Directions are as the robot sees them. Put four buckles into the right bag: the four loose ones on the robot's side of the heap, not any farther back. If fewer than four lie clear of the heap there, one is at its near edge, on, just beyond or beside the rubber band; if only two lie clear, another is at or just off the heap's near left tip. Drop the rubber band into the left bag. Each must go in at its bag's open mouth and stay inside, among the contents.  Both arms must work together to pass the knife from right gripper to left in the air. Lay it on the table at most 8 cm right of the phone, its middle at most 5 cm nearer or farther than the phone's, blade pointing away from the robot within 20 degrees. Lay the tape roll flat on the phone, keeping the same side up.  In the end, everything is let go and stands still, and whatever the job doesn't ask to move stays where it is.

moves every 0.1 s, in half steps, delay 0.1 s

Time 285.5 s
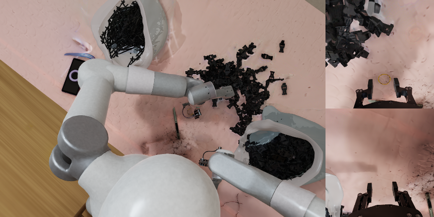C580 R547782247500600499402500519040e602671210 L533792302500600499533499406041e457708311

hold
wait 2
L500502500
L499504498
L496506495
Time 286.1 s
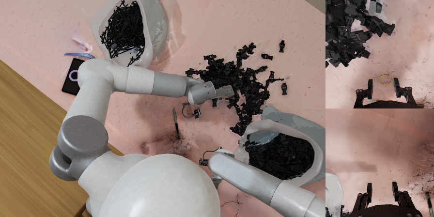C580 R547782247500600499402500519040e602671210 L532792303500600499533499406041e457706312

L495510494e508474519
L496508495e510466525
L497502505
L497506497
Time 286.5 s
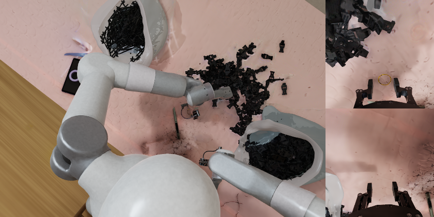C580 R547782247500600499402500519040e602671210 L532794302500600499533499406041e458704314

L496510495
L496508495e509480514
L496508495e510476515
L498506504
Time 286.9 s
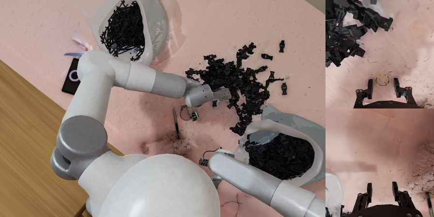C580 R547782247500600499402500519040e602671210 L531795301500600499533499406041e458702315

L496508498
L496508498
L497510497
L499510498e511488507
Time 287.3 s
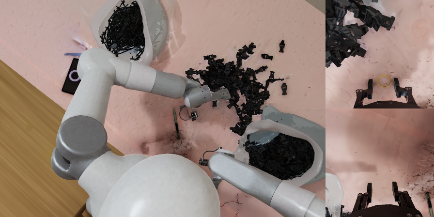C580 R547782247500600499402500519040e602671210 L530797301500600499533499406041e459701316

L500508497e512484508
L500500500
hold
hold
